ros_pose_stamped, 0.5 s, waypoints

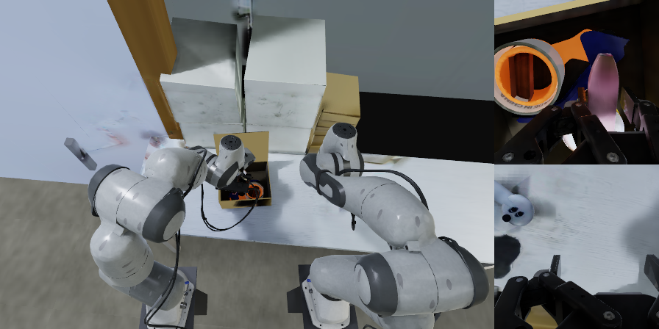R 375 -284 179, 0 0 -100, -11 99 0, 88. L 408 50 65, -1 0 -100, 14 99 -1, 41. Camera -94 10 1211, 46 -1 -89, -1 -100 0
right_pose: {position: {x: 0.3751, y: -0.2836, z: 0.1792}, orientation: {x: 0.053, y: -0.999, z: 0.000, w: 0.002}}
right_gripper: {position: 0.0876}
left_pose: {position: {x: 0.4076, y: 0.0502, z: 0.0646}, orientation: {x: -0.071, y: -0.997, z: 0.003, w: 0.003}}
left_gripper: {position: 0.0407}

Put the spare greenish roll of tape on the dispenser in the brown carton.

right_pose: {position: {x: 0.3752, y: -0.2835, z: 0.1792}, orientation: {x: 0.053, y: -0.999, z: 0.000, w: 0.003}}
left_pose: {position: {x: 0.4048, y: 0.0775, z: 0.1261}, orientation: {x: -0.067, y: -0.998, z: 0.002, w: 0.001}}
left_gripper: {position: 0.0311}
